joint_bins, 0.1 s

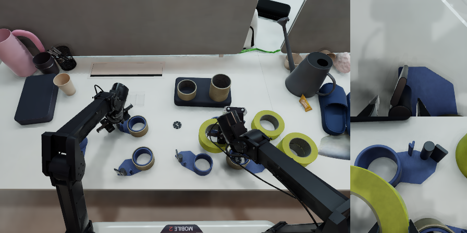R joints 28 84 62 -37 21 29, 350 -186 123, 56 -8 -82, -12 -99 2, 26. L joints -11 119 95 -53 -16 -53, 445 266 43, 20 24 -95, 70 -72 -3, 38. Camera -8 -1 849, 51 2 -86, 0 -100 -2

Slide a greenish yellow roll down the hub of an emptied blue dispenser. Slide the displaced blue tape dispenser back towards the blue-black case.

128 128 128 128 128 128 31 128 128 128 128 128 128 117
